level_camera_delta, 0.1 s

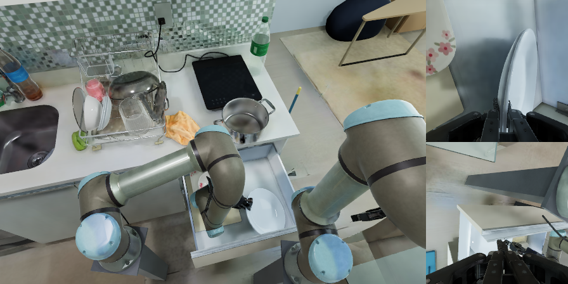R 550 906 258, -53 85 3, -81 -50 -32, 0. L 208 1247 402, 57 82 -11, 82 -57 -2, 9. Camera 949, 2 84 55, 100 -2 0

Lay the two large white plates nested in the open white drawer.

R500500500500500500501 L492516501500500501491
